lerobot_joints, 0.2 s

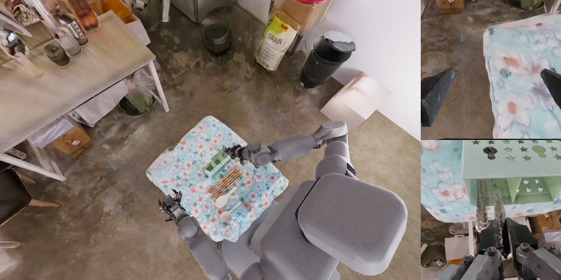R joints -45 33 -22 121 -93 22 -55, 447 -190 196, 63 7 -77, -6 100 4, 12. L joints 68 -72 -21 -101 -14 34 -2, 535 228 151, 80 -9 -59, -14 -99 -4, 88. Camera 216 200 1392, 26 -29 -92, -74 -67 0
{"right_j1.pos": -44.8, "right_j2.pos": 32.8, "right_j3.pos": -21.7, "right_j4.pos": 120.8, "right_j5.pos": -92.6, "right_j6.pos": 21.7, "right_j7.pos": -55.2, "right_grip.pos": 14, "left_j1.pos": 68.4, "left_j2.pos": -71.9, "left_j3.pos": -21.4, "left_j4.pos": -101.3, "left_j5.pos": -13.7, "left_j6.pos": 34.2, "left_j7.pos": -2.4, "left_grip.pos": 100}

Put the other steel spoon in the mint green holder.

{"right_j1.pos": -45.3, "right_j2.pos": 33.5, "right_j3.pos": -22.5, "right_j4.pos": 119.2, "right_j5.pos": -94.0, "right_j6.pos": 21.0, "right_j7.pos": -54.2, "right_grip.pos": 0, "left_j1.pos": 68.4, "left_j2.pos": -71.9, "left_j3.pos": -21.4, "left_j4.pos": -101.3, "left_j5.pos": -13.7, "left_j6.pos": 34.2, "left_j7.pos": -2.4, "left_grip.pos": 100}
